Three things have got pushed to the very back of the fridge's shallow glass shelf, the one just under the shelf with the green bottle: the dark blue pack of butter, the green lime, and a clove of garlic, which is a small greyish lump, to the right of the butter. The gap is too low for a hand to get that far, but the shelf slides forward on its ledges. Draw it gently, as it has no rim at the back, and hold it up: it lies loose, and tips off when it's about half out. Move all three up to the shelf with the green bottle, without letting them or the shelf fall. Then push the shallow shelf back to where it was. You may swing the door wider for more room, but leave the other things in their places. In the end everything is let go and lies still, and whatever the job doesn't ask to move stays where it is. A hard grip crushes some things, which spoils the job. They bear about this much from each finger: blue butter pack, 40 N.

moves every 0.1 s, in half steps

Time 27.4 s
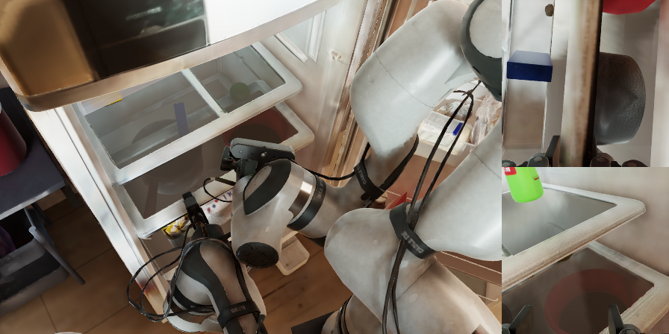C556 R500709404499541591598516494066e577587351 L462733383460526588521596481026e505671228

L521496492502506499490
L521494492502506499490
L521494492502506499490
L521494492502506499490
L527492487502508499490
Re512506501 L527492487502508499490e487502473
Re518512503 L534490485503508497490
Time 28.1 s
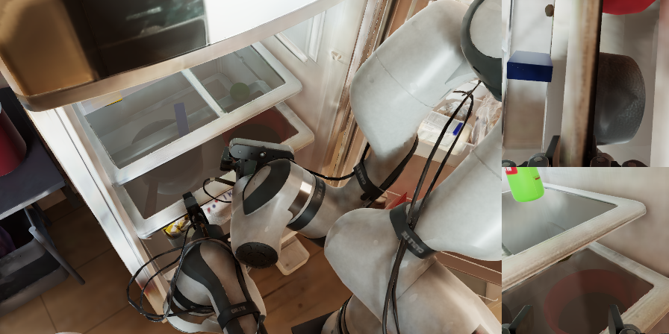C556 R500708404499541591599515494066e578588351 L463733383460526588521596481026e505671227

L540490476503510497490
L549490468503512497490
L557492454506516495490
Re525520507 L564492444506518495490
R497498503e525520507 L572492433506520495490
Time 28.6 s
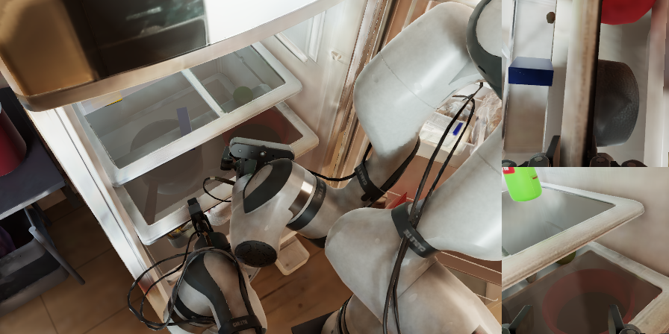C556 R500709405500542591599515493066e579589352 L466732379463525590521596482026e502671222

L576492426506520495490
L576492424506520495490
R503504497 L577490422506520493490
R503504497 L574490426506518493490
R503504497e510508503 L571492429506518493490
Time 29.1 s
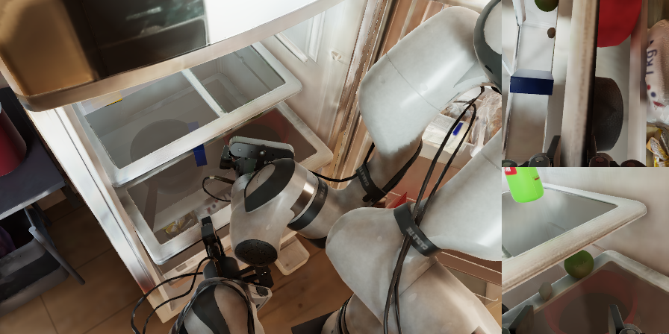C556 R500708405499542591599516494066e583592353 L475733366473524593520596481025e492669206

R495502494495494496500e522504490 L566490438504516493490
R488504492487488496500 L560490445504514493490
R475502486479480494500 L553490453504512495490
R461496482473472492500 L547492460504510495490
R450490477474466490500e530470442 L543492467504510495490
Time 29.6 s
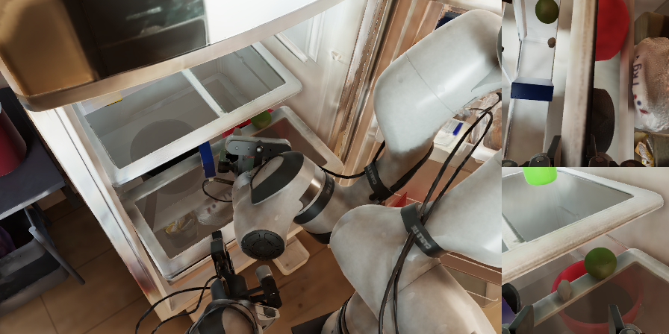C556 R497709403492550586599511503066e588592349 L481732359479523595520596481025e485667198

R441488472474462490500e516468446 L540492470504508495490
R437492467478466489500 L536492477504508495490
R441494468482470489500 L533490480504506495490
R444498469486474490500 L532490484504506495490
R455498476490480493500 L532490484504506495490
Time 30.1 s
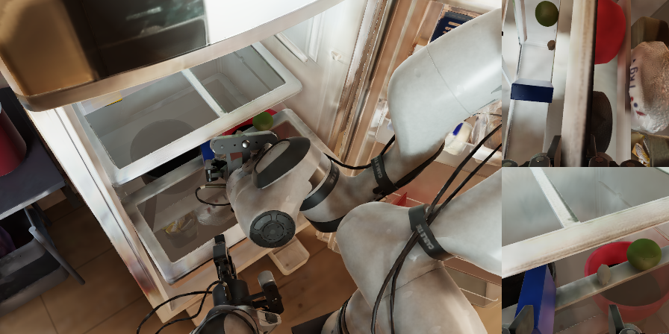C556 R487708396478559578597507522066e592590344 L482732357480523595520596481025e483666196

R464500481491484495500 L529490486504506495490
R470502483493488496500e455464491 L529490486504506495490
R471502485493490496500e451462490 L529490488504506495490
R475502486493492496500 L529492488504506495490
R474502488495492494500 L526492489504504495490
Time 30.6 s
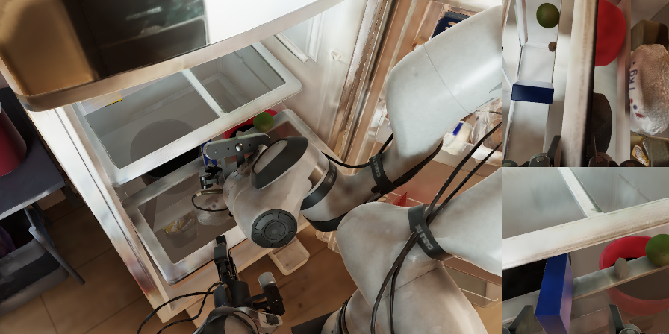C556 R484708392474562574596507528066e591590344 L483732356481523595521596481024e482666196

R476502489495492494500 L524494490503504497490
R476502489495492496500 L521494492
R479502492495494496500e449462489 L518494495
R484502497e453464490 L515496498
R487500500 L508496500
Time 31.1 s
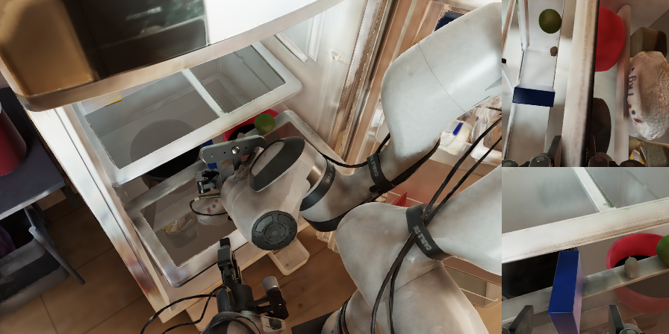C556 R482709390472562573595506532066e589588344 L486732354483522596522596482024e480666194

R487500502 L505498504
R487500502 L503498505
R487500502 L503498505
R488498505 L503498505
R494498505 L503498505
